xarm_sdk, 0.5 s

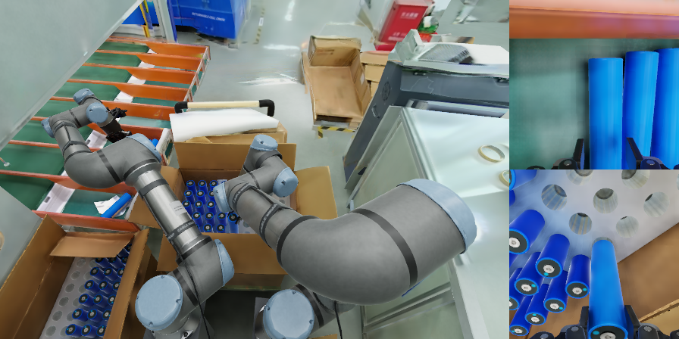R 310 22 228, -34 27 -90, -59 -80 -2, 35. L 715 617 81, -1 -31 -95, -4 -95 31, 40. Camera -124 -67 1063, 62 4 -79, 10 -99 3
right.set_servo_cartesian([309.7, 21.5, 228.3, -179.0, 25.9, -36.0])
right.set_gripper_position(338)
left.set_servo_cartesian([714.7, 616.8, 81.2, 161.7, 0.0, -2.5])
left.set_gripper_position(393)

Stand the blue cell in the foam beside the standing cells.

right.set_servo_cartesian([309.9, 21.7, 209.1, -178.9, 25.9, -36.0])
right.set_gripper_position(3)
left.set_servo_cartesian([714.9, 609.4, 62.4, 161.7, 0.1, -2.5])
